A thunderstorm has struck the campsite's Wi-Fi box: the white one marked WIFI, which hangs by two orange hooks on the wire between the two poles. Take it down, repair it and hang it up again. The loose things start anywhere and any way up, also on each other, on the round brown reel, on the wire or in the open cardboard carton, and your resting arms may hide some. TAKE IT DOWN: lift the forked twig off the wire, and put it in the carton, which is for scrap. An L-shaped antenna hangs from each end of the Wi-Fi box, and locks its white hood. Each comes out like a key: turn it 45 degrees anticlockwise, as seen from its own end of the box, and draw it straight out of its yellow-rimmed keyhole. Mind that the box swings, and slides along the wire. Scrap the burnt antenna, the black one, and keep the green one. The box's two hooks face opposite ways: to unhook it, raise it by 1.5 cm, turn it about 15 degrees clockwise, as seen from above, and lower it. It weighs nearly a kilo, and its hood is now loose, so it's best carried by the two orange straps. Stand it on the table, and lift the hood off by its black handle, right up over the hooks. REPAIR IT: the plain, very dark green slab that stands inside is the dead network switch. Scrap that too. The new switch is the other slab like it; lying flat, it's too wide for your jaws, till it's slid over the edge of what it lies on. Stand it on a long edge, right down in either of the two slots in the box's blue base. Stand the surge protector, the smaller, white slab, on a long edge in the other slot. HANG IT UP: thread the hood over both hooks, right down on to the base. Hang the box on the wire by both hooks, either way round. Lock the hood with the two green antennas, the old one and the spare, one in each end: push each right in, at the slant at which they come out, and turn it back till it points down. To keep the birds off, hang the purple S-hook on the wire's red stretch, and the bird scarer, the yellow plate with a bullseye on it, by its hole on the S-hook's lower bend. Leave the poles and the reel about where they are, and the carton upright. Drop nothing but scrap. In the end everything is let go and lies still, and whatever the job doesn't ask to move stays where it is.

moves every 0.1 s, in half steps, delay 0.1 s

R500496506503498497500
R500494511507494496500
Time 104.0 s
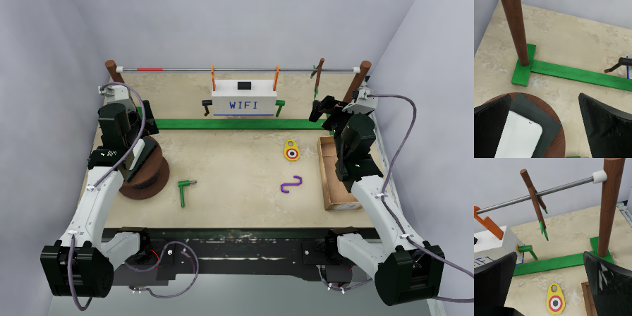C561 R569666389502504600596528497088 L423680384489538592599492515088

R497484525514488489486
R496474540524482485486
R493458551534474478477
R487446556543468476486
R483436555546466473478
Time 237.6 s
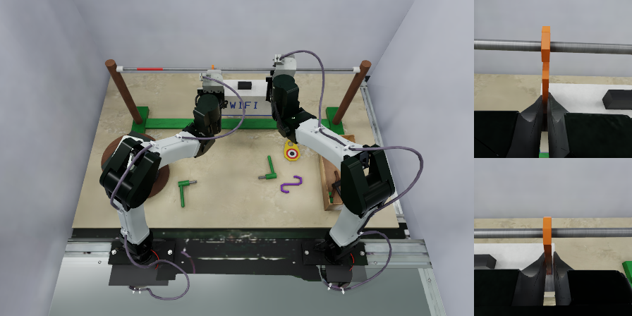C561 R532677422500517598600501500006 L481679420500497600600501500006

R502454493 L499454493
R502454496 L497454494
R502454496 L497454494
R502454496 L499454496
R502454496 L499454496
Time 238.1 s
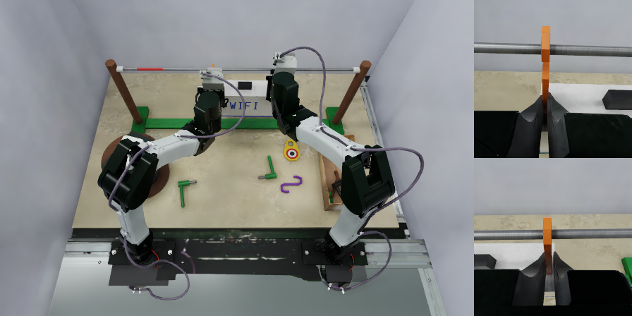C561 R532677421500520598600501500006 L481679420500499600600501500006

R502454496 L499454496
R500454497 L499454496
R500456497 L499454496
R500456497506500500495 L499454496
R500458497508498500495 L496454496
R500458497508498500495 L496454496
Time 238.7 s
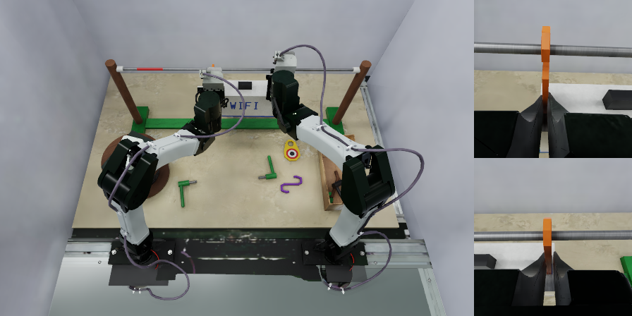C561 R532677421500521598600500500006 L481679420500500600600500500006

R500458497510500502495 L496454496
R500458497510498502495 L496454496
R500458497510498502495 L496454496
R500458497510498502495 L496454496
R500458497510498502495 L496454496
R500458497510498502495 L496454496
R500460497510500502495 L496454496
R499460499510500502495 L496454496
R500462500508500503495 L496454496
R497462500508498503495 L496454496506498503494
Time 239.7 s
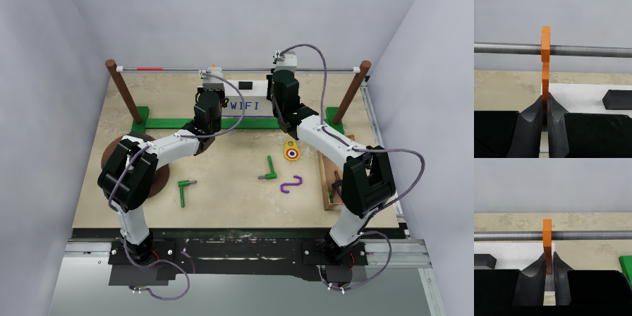C561 R532676421500522598600499500006 L481679420501500600600500499006

R497462500508498503495 L493454496506498503494
R497462500508498503495 L493454496506498503494
R499462501510500502495 L493454496506498503494
R499462501510500502495 L493454496506498503494
R499464501510500502495 L493454496506498503494
R496462501508498503495 L493454496506498503494
R496464501508498503495 L493454496506498503494
R496464501508498503495 L493454496506498503494
R496464501510500502495 L493454496506498503494
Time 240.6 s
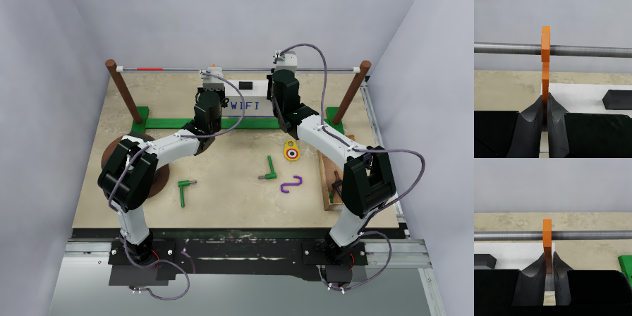C561 R532676421500522598600499500006 L481679420501500600600499499006

R499464501510500502495 L493454496506498503494
R499464501510500502495 L493454496506498503494
R496464501508498503495 L493454496506498503494
R496464501508498503495 L493454496506498503494
R496464501508498503495 L493454496506498503494
R496464501510498502495 L493456496506498503494
R496464501510500502495 L493454496506498503494
R499464501510500502495 L493454496506498503494
R497464503510500504495 L493454496506498503494
R496464501510498504495 L493454496506498503494
R496464501510498504495 L493454496506498503494
R496466501510498504495 L493454496506498503494
R497466503510500504495 L493454496506498503494
R497466503510500504495 L492454497506498503494
R497464503510500504495 L492452497506498503494
R497462503510500504495 L493448496506498503494
R496462501510498504495 L492446494506498503494
R496460501510498504495 L490442496506496503494
R496462501511498503495 L490444496506496503494
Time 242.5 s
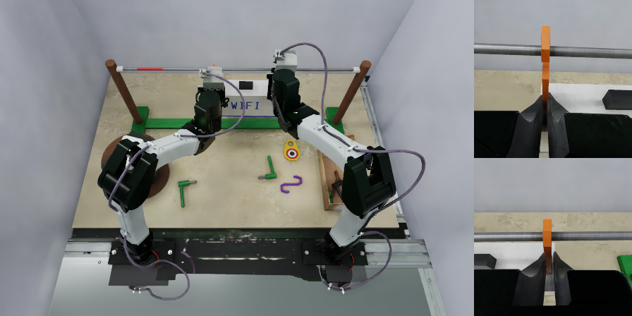C561 R533676421501522597600499499006 L482679420501500600600499499006

R494462503511498503495 L490444496506496503494
R494462503511498503495 L489444494508496503494
R494462503511498503495 L489444494508496503494
R494462503511498503495 L489444494508496503494
R494462503511498503495 L489444494508496503494
R494462503511498503495 L489446494508496503494
R494464503511498503495 L489444494508496503494
R494464503510498504495 L489444494508496503494
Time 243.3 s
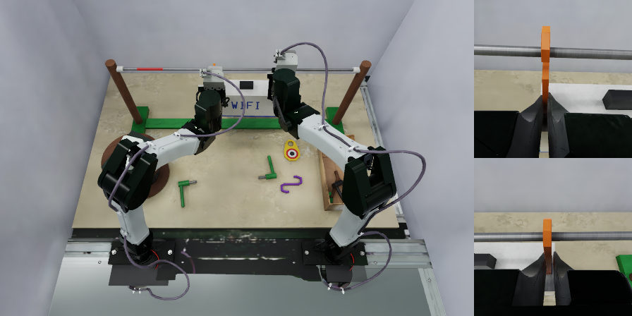C561 R533676421501523597600498499006 L482679420502501600600499498006

R494466503510498504495 L489444494507496504494
R494466503510498504495 L489444494507496504494
R494468503511498506495 L489446494507496504494
R493470501511498506495 L489446494507496504494
R491470503510498504495 L489446494507496504494
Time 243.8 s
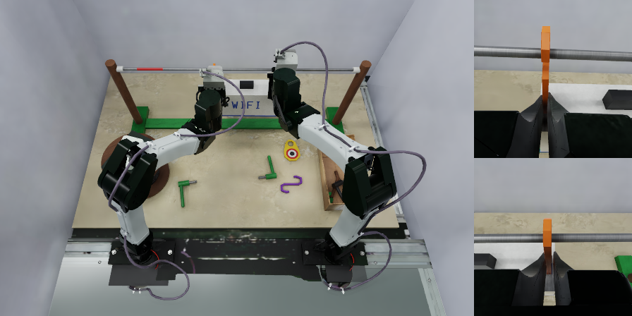C561 R533675421501522597600498499006 L482679420502500600600498498006

R491470503511498506495 L489446494507496504494
R491470503510498507495 L487448493507496504494
R491470503510498507495 L489446494507496504494
R491470503508498506495 L487450493507496504494
R491472503508498506495 L487450493507496504494
R491472503508498506495 L487452493507496504494
R491474503508498506495 L487452493507496504494
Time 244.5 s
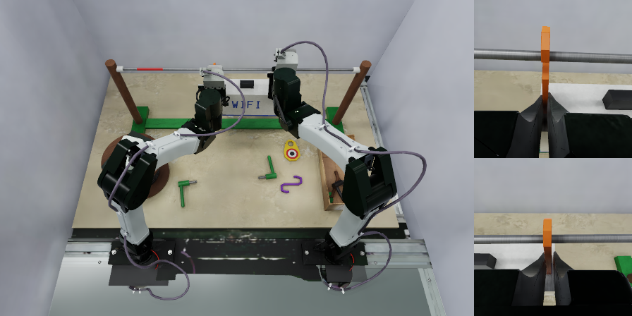C561 R533674421501522598600498499006 L482678420502501600600498498006

R491474503508498506495 L487452493507496504494
R491474503508498506495 L487452493507496504494
R491474503508498506495 L487452493507496504494
R491474503508498506495 L487452493507496504494
R491476503508498506495 L487454493507496504494
R493482504507500504495 L489464494507496504494
R496486504507500502495 L492472497507498502494
R497486503507500502495 L496474498507498499494
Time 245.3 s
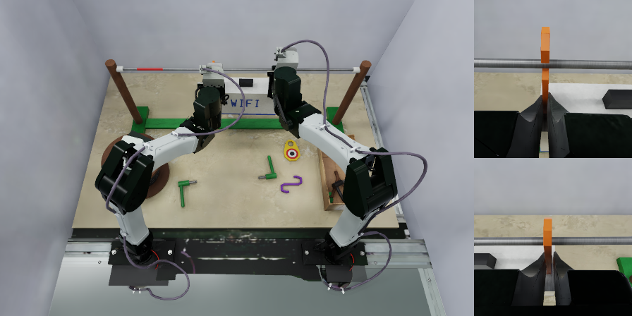C561 R532673421500521598600499500006 L481676420501501600600501499006

R497492500507504502495 L496478501507502499494
R499496496507508502495 L496482504507506499494
R499500493507514502495 L496486507507510499494
R497504489507516502495 L497488511508514500494
R499508484506520503495 L498492513507518499494
R499510487506516503495 L498494510507514499494
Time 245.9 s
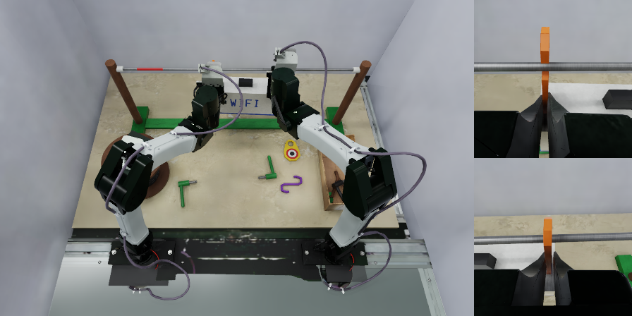C561 R532673419504520598600499496006 L481675421506501600600501494006

R499514487506516503495 L500498508507516499494
R500518486506518503495 L501502510507516499494
R500524483504520502495 L503506511507518499494
R500524486503518503495 L503508509507516499494
R500530486503518503495 L503512509504516499494
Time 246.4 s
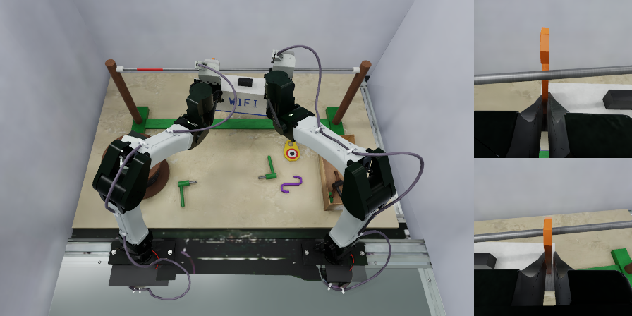C561 R532672417512518598599499488006 L481675423514500599599500486006

R500536486501520504495 L504516510504518499494
R500538486501520504495 L503518511504518499494
R500544486498520504495 L505524511504518499494
R500550489498520504495 L505530511504518499494
R500554489498518504495 L507536513501516499494
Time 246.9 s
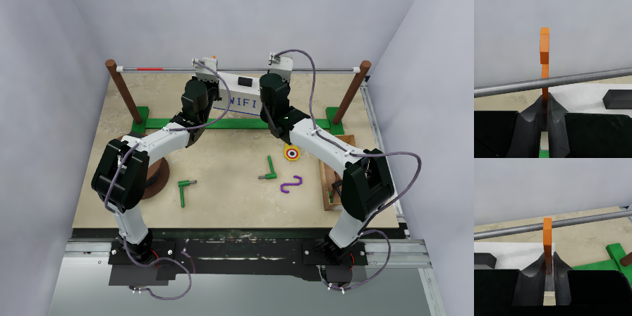C561 R532671414520516597598499480006 L482674424522498598598500478006

R500560492496518504495 L505542514501516499494
R500566492494518503495 L505548514499514499494
R502568496494516503495 L504550513499512499494
R501568499494512503495 L503552511497508500494
R501568504491510503495 L504554510496506498494
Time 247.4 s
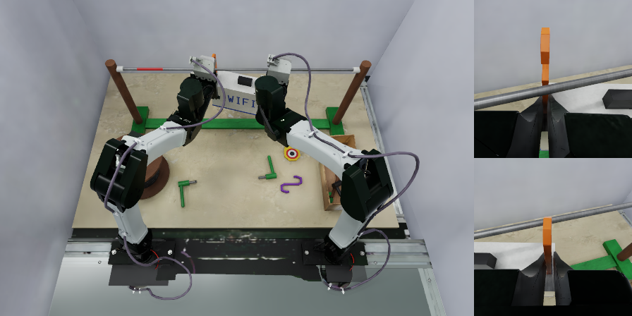C561 R531670412525514596597500475006 L482673425528496596596501472006

R501570504491508503495 L501554510
R501570504491508503495 L503554511
R501570504491508503495 L503554511
R501568504491508503495 L501554510
R501570504491508503495 L503554511
R503566503492508500495 L504554510
R504560502492508500495 L504552507496504496494
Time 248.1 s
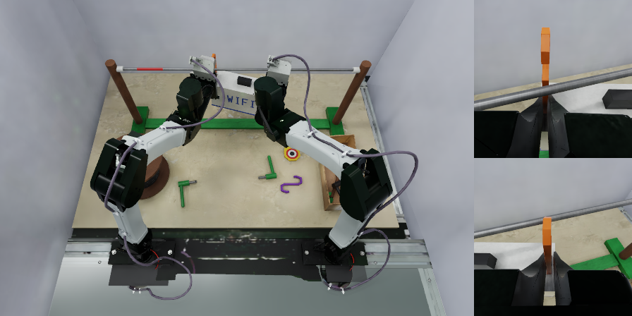C561 R531671413525515596597502475006 L482673426528496596596502472006

R504558502493508498495 L504550507496504496494
R504558502493508498495 L504550507496504496494
R504556502493508498495 L504550507496504496494
R504556502492508497495 L504550507496504496494
R504556502492508497495 L504550507496504496494
R504554502492508497495 L504546507496502496494
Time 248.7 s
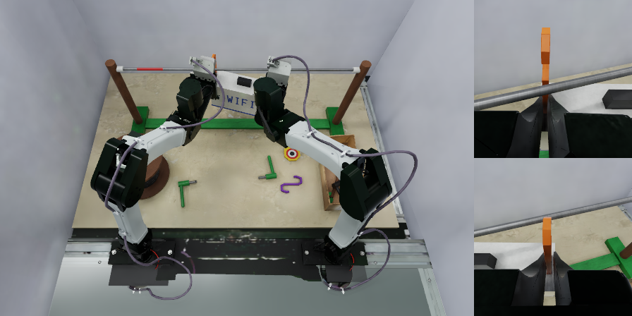C561 R531672413525515596597502474006 L482674426528497596596502472006

R504550502493506498495 L504540504
R506548500493506498495 L504538504
R506548500493506498495 L504538504
R506544500493506498495 L506536503
R506540500493506498495 L506534503
R506540500493504498495 L507536504494502497494
R507540499492504497495 L508538503494504497494
R507544499492504497495 L510544504492504497494
R510546499489504497495 L511548506492504497494
R510558499489506497495 L511564506490504496494
R510572499487506495495 L514578506490504496494
R510592499489504497495 L513596505490504496494
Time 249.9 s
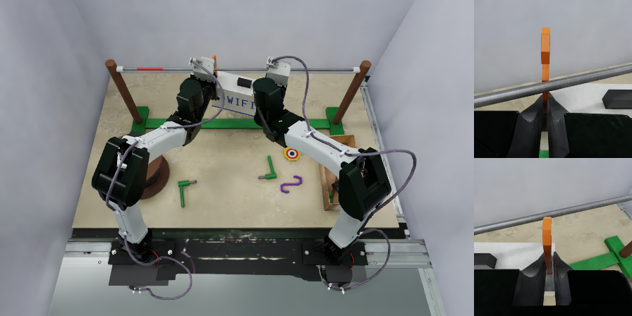C561 R531673413526516595596501473006 L482676426529497596596501471006

R507608499489504497495 L510610502490502498494
R504610493490500498495 L505610487492498497494
R503604486493496498495 L502602473493494498494
R502584470494490500495 L498582446494486497494
R502566456496486498495 L498562425497482497494
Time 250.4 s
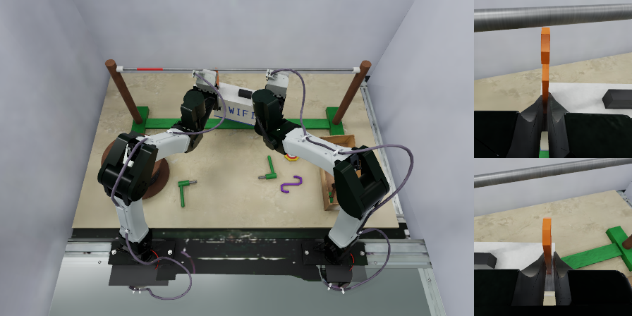C561 R532687410524519595597500475006 L482690423528501596596500472006

R507540463497488497495 L496538440499484496494
R501514455500488500495 L489512430503484494494
R493496452504486502495 L482492426507482496494
R488498453504486502495 L478492424507482496494
R484506449503484500495 L472498422506482497494
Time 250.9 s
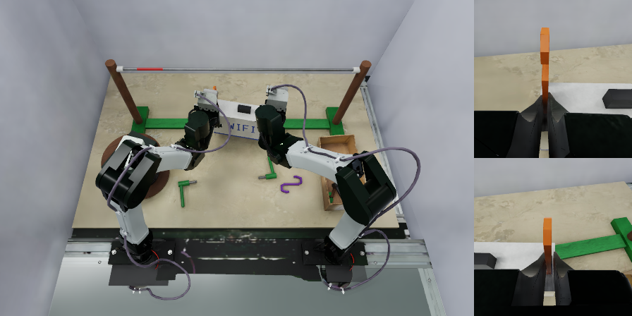C561 R531692402516521596599498484006 L481696410519503598598499481006

R477510450501484501495 L468502420504480499494
R474516450501484501495 L464506421503482500494
R470518446499484501495 L460510417501480499494
R470520448499484501495 L462510420501482499494
R474524453499486501495 L466516427501484499494
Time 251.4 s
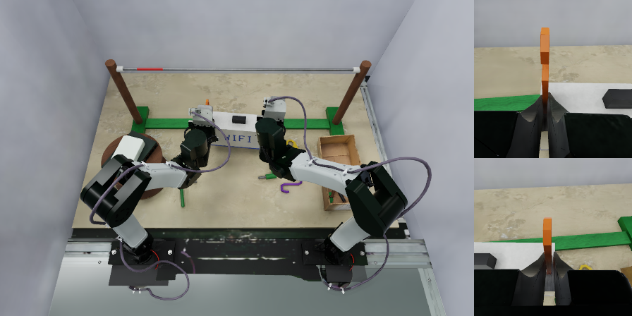C561 R526692393506519598600498494006 L475695396509501600600499491006

R478534460499488501495 L472524438501486499494
R484540468499492501495 L480530453501488499494
R488542473497494500495 L483532461501490499494
R492536480 L487526471501494499494
R495538486 L489528480
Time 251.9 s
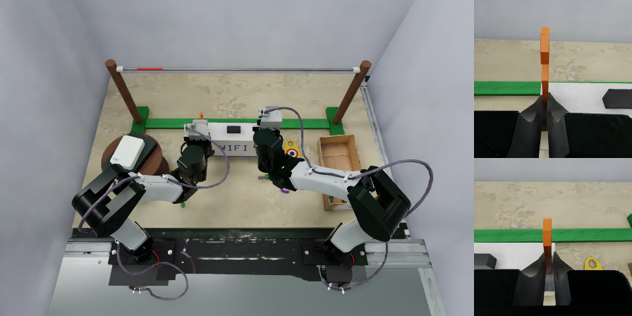C561 R522694388501519598600499500006 L471698387502500600600499498006

R497542489 L493530487
R499546490 L496536487
R500552492 L497542489
R502552493 L499544490
R500554494 L499544490
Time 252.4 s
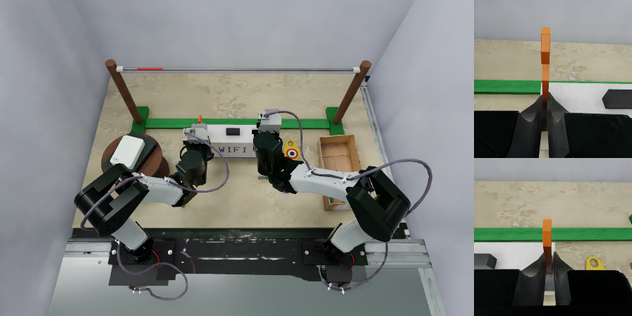C561 R522695387500518598600499500006 L471699386502498600600499498006

R500556494 L499546490
R499554496 L499542490
R500550494 L499538490
R500546494 L497534491494498500494
R500544494 L499532490494500500494
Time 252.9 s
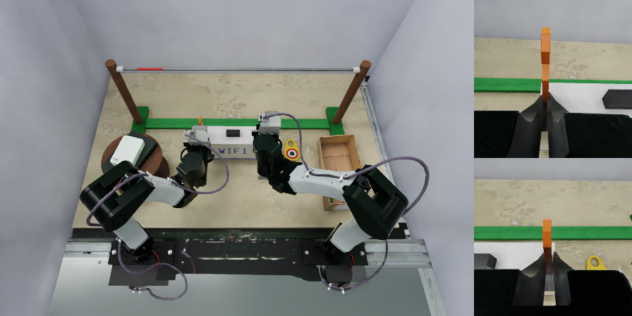C561 R522697387500518598600499500006 L471701386502497600600499498006

R500544494 L499532490494500500494
R500544494 L499532490494500500494
R500544494 L499532490494500500494
R500544494 L499532490494498500494
R500540494 L497530491494498500494
R502530496 L497522494
R503516497 L497512497
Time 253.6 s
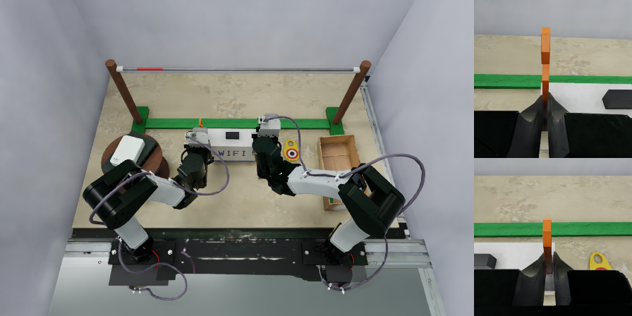C561 R521701387500519598600500500006 L470704386501499600600501499006

R503510497 L499508499
R503510497 L500508497
R503516497 L500514497
R503522497 L500518497
R503528497 L499524499
R503528497 L500526497
R503526497 L500524497
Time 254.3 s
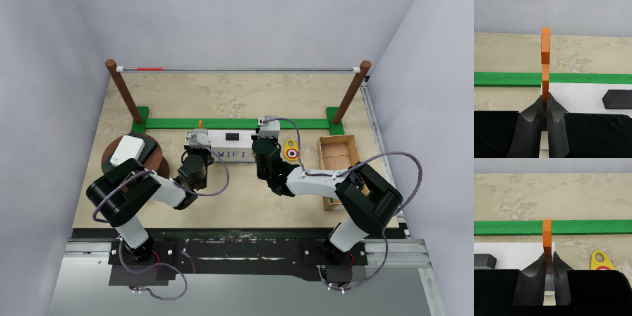C561 R521703387500519598600500500006 L470706386501499600600501499006

R503526497 L500524497
R503532497 L499528496
R500500500500500500495 L500500500500500500494
hold
hold
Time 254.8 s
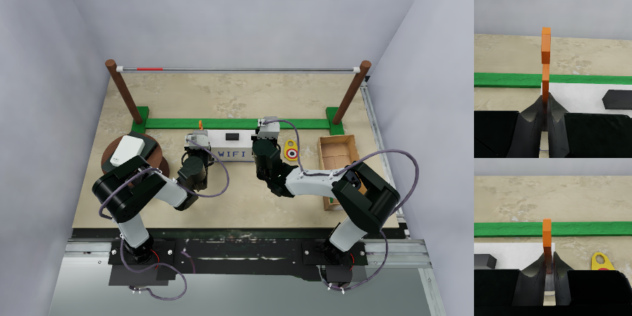C561 R521703387500517599600500500006 L470706386500497600600500500006

hold
R501506499 L506504497
R504508499497500497495 L509508497497504500494
R507514499496502496495 L510510496497506500494
R511522497494502494495 L514512495497508500494
R511524497493502493495 L514512495497508500530
R513526496493504493495 L511512495497506500530
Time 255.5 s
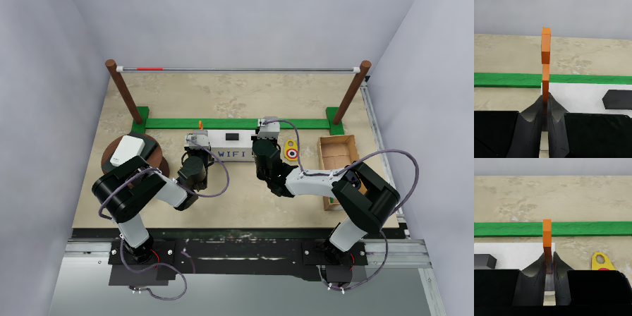C561 R521703387500517599600500500006 L470706386500497600600500500009

R513526496493504493531 L510512488496506498527
R513526496493504493531 L510512479496506498500
R514524489492504491527 L507508458496504498500
R517530481490504487500 L501508438
R518524461490504487500 L500510428492500500500
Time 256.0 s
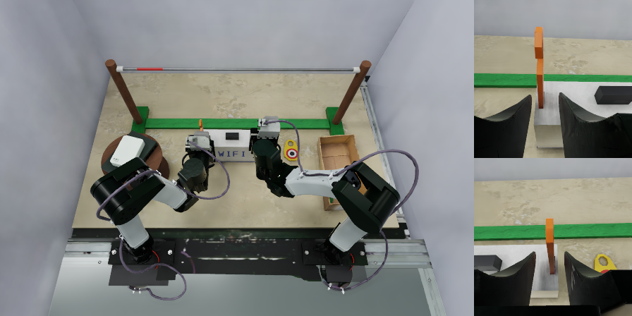C561 R520701387499515599600503501036 L472704382503496600600499497036

R518516444490504487500 L502510429487498501500
R523510426490504490500 L520514448476496504509
R526512417490504490500 L533522465463496508509
R529530409487500493500 L526534484466496508507
R531548405485498493500 L514538492472496508500
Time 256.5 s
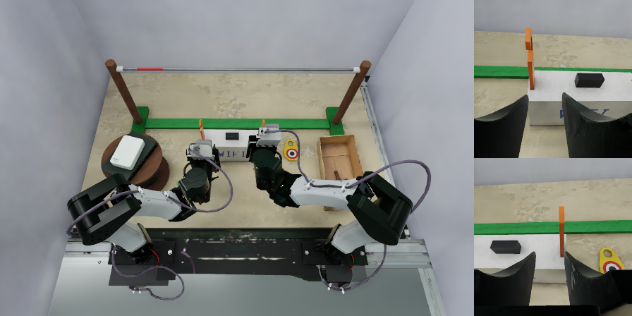C561 R517695375492512599599510507036 L478697373504501600600496496045

R534558426485498490500 L496554490477496511500
R531564429485496493500 L495552491483498508500
R529568426486492497500 L499534493489498503500
R526570423486490497500 L502526496492500500500
R523568417487488501500 L526520498480500500509
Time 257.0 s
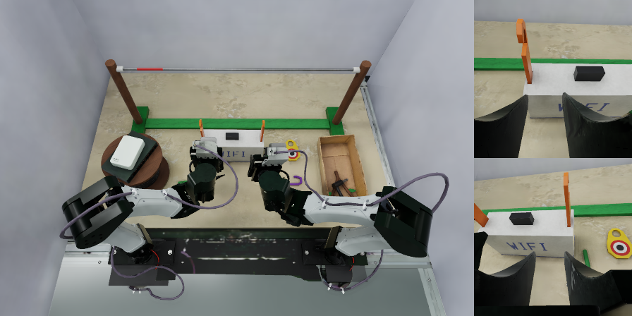C561 R516698359480513597596520517036 L477701372502509600600501498045

R523564423489490503500 L548514501467500501509
R526564437489494497500 L554510501466500499506
R528558457490498493500 L552518497462500501509
R530550477492504488500 L540546490457500507509
R532552481493504484500 L538554488454502510507
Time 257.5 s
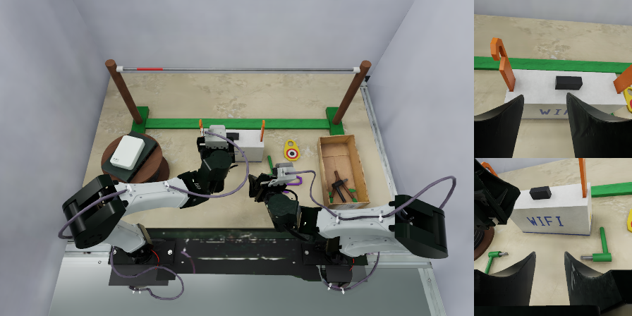C561 R515701347469513594591533526036 L486695375502520598600496499062

R531552487493504481500 L533556488460502510500
R533552494495506477500 L523560489464502509505
R533550499495508477500 L519558491469502508505
R532548502495508474500 L520552495473502506500
R531550501495508474500 L518544499476502504500
